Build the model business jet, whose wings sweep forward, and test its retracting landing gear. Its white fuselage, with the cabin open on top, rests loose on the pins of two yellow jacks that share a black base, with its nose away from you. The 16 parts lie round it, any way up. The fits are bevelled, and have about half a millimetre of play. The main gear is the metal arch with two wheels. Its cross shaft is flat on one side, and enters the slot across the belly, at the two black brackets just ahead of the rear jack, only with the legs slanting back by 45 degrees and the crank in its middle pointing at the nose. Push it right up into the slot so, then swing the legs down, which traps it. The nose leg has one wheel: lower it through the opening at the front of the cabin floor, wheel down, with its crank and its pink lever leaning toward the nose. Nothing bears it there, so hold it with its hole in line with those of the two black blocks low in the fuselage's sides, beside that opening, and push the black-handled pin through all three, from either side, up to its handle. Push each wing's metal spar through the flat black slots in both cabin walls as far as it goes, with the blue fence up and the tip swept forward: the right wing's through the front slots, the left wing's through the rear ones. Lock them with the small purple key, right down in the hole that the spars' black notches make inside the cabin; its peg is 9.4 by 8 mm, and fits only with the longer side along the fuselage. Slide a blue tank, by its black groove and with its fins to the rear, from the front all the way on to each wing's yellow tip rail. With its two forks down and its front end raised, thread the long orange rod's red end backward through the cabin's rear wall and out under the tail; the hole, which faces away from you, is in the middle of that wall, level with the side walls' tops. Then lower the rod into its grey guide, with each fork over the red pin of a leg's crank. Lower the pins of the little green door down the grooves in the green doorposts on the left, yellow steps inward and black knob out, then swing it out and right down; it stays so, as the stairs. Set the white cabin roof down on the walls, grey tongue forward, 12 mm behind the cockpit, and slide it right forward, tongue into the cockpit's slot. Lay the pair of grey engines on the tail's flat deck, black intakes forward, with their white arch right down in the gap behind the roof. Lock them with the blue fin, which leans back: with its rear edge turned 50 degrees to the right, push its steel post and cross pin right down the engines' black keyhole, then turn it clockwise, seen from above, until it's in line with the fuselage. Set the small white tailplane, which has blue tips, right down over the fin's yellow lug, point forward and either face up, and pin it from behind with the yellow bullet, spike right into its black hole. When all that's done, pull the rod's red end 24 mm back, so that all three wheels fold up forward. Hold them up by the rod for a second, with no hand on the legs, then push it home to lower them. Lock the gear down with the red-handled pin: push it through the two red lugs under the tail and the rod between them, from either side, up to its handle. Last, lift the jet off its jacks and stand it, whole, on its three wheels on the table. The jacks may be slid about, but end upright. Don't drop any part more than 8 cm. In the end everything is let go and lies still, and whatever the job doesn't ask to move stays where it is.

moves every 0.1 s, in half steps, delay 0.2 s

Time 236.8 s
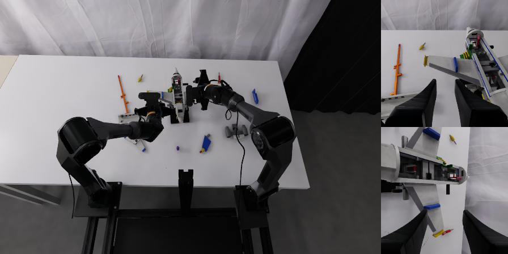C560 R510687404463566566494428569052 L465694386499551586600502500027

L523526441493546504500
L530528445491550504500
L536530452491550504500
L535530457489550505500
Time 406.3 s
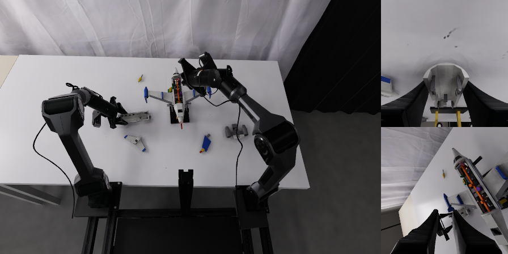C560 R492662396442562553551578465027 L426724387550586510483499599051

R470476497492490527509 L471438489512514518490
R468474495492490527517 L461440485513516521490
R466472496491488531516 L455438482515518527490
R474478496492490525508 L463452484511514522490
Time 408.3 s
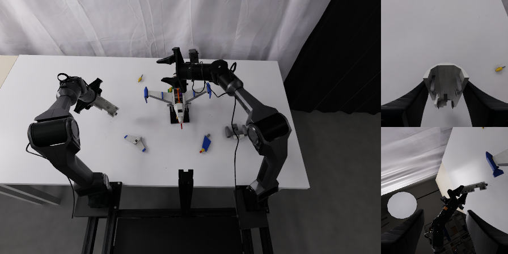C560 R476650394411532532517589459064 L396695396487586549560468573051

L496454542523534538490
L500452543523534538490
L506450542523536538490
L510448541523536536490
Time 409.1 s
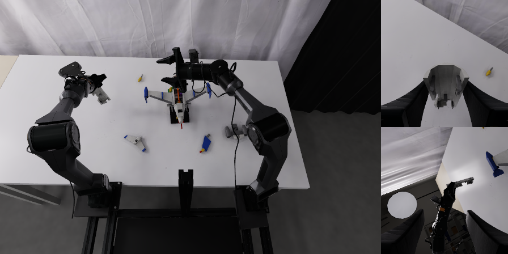C560 R476650394411532532517589459064 L395683407480568571589483542051

L537442532525536535490
L540442529525538535490
L545442526525538535490
L549442525522538534490
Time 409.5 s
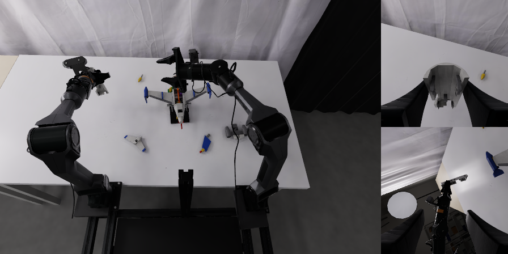C560 R476650394411532532517589459064 L400674413484554582598498521051

L555444522524538533490
L558444519524538533490
L561446514524538533490
L564446511524538531490
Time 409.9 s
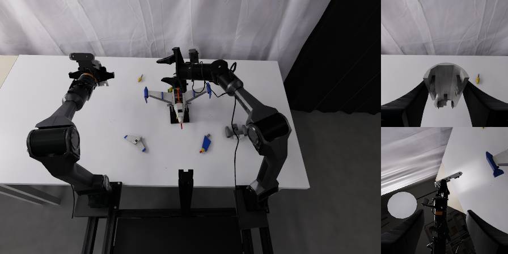C560 R476650394411532532517589459064 L407667416492543590599514502051

L569448506524540531490
L573450503524540531490
L576452498524540529490
L577454494524540529490
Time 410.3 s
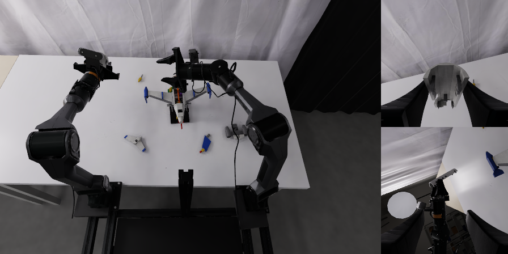C560 R476650394411532532517589459064 L417660417505532595594531485051

L577458488525540529490
L581460485525542529490
L582462480525542527490
L585464476523542527490
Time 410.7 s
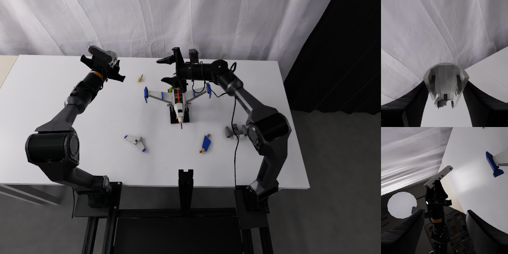C560 R476650394411532532517589459064 L428655416520523595582548470051

L585468469523542527490
L584472465523542525490
L583474460523542525490
L584478455523544525490
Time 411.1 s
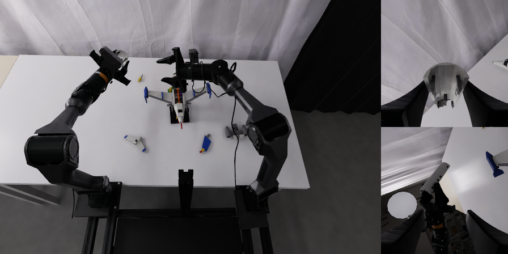C560 R476650394411532532517589459064 L438651413536518592569561461051

L583480451522544523490
L582484447522544523490
L581488442522544522490
L576490439522544522490
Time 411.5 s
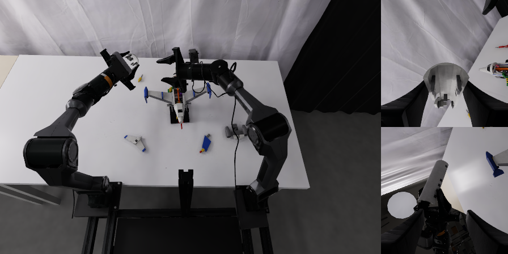C560 R476650394411532532517589459064 L450648406554514583549575455051

L555492454516532515490
L547494456513528511490
L542498459513526509490
L542498459513526509490
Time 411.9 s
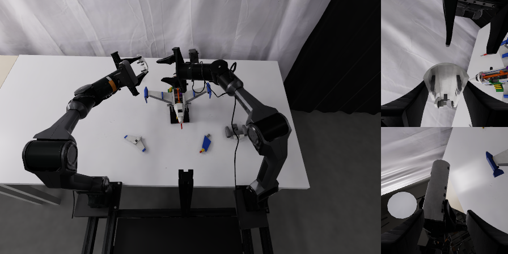C560 R476650394411532532517589459064 L460648398568513572532583455051

L536498462510522508490
L529496468508518506490
L524496472507516504490
L523498474505514503490
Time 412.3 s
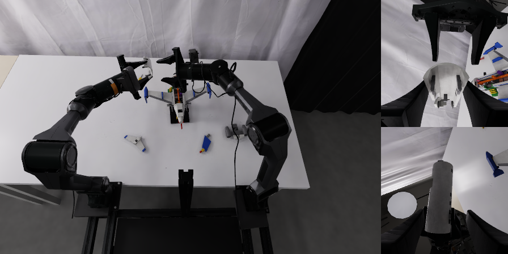C560 R476650394411532532517589459064 L464648394574514566523587456051

L521498476505514503490
L519498477505512503490
L519498477505512503490
L518496479505512503490
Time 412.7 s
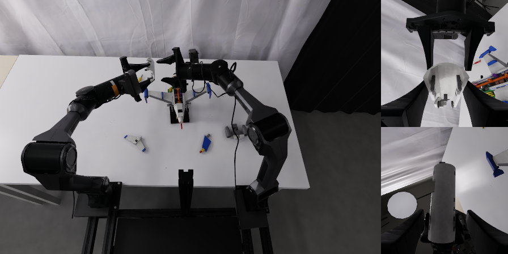C560 R476650394411532532517589459064 L467648391577514562518588457051

L515496484504510501490
L512496489502506500490
L508494492
L507496494
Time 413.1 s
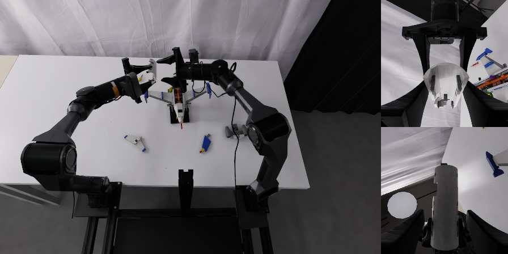C560 R476650394411532532517589459064 L468648389579515559515589458051

L507496494
L507496494
L505496495
L503496497
hold
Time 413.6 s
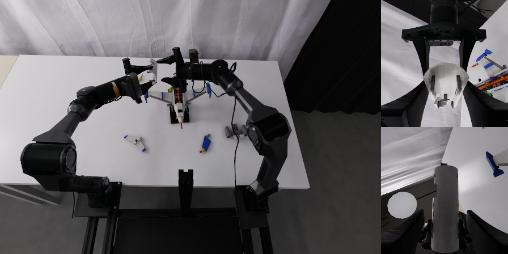C560 R476650394411532532517589459064 L469648389580514559515589458051

hold
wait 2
R491504504
R479508507
R473510507
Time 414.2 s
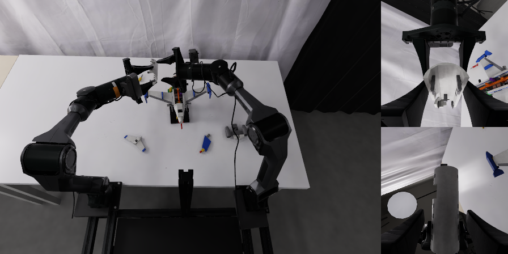C560 R475650395411532532517589459064 L469648388580514558515589458051

R473510507
R475508506
R485504506
R487504505
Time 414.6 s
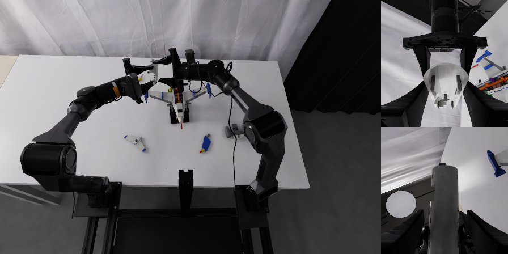C560 R472652395410532530518589459064 L469648388580514558515589458051

R485502508498502500500
R483504508
R483504506
R488506503
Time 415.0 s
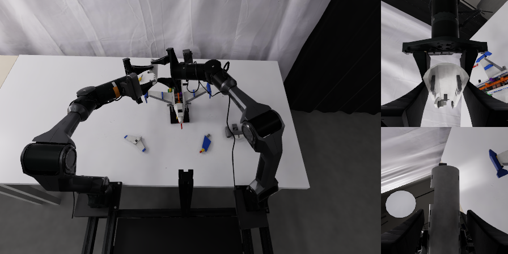C560 R470652396410532530518589458064 L469648388580514558515589458051

R493504504
R497502503
R497502503
R497502503
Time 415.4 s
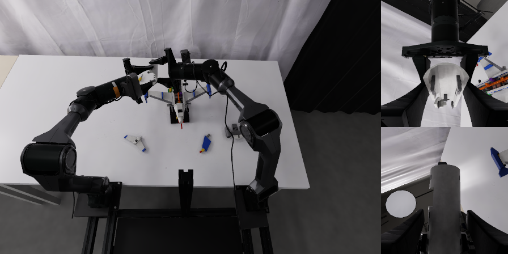C560 R468653396410532530518589458064 L469648388580514558515589458051

R499502502
hold
hold
hold
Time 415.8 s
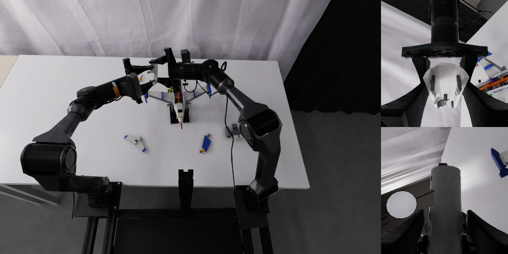C560 R468653397410532531517589458064 L469648388580514558515589458051

hold
hold
R500500500500500500460
R500500500500500500460
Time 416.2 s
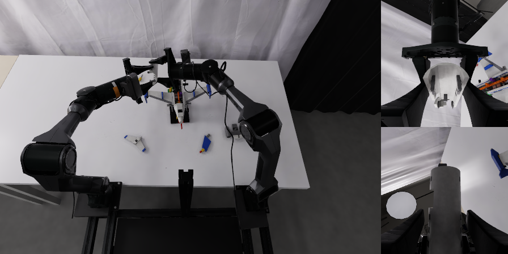C560 R468653397411532531517589458064 L469648388580514558515589458051

R500500500500500500460
R500500500500500500460
R500500500500500500460
R500500500500500500460
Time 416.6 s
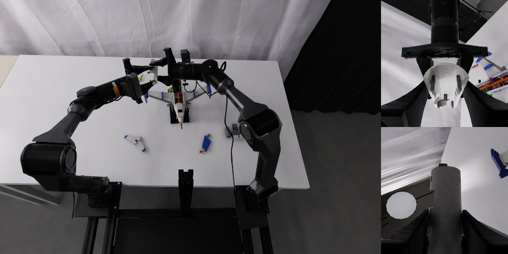C560 R468653397411532531517589458049 L469648388580514558515589458051

hold
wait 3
L500500500500500500514
L500500500500500500510
L500500500500500500508
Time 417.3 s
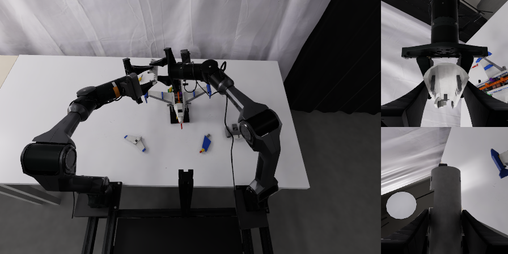C560 R468653397411532531517589458049 L469648388580514558515589458052

hold
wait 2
L487500491
L478498485
L473500482
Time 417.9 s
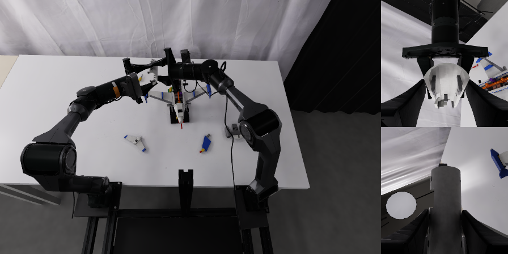C560 R468653397411532531517589458049 L469647388580513558516589458060

L478508487
L481508490
L481508490
L479508491
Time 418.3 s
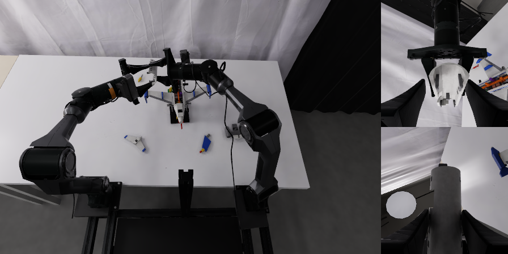C560 R468653396410532531517589458049 L466646386581513558516590459060

L479508489
L479508489
L483510490
L488512493
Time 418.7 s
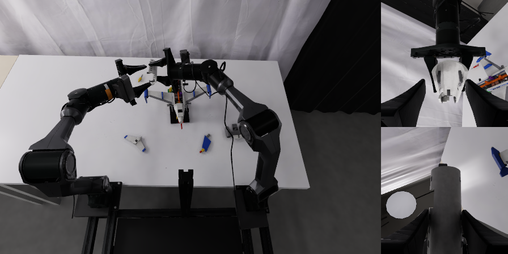C560 R468653396410532531517589458049 L463645384581512558516590459060

L491514496
L493514498
L494514499
L496514499
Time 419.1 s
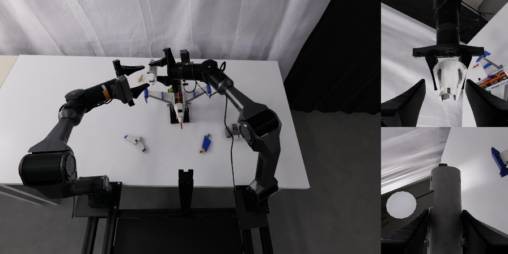C560 R468653396410532531517589458049 L462645383581512558516590459060

L496514499
L496512499
L496508501
L498504500
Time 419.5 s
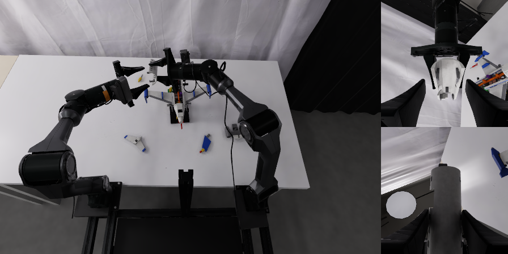C560 R468653396410532531517589458049 L462646383580513558516589458060

hold
hold
R507514504507496486490 L492514518489498498500
R516528508511492471490 L482528535481498496500
R519534512513490462490 L471546550470496493500
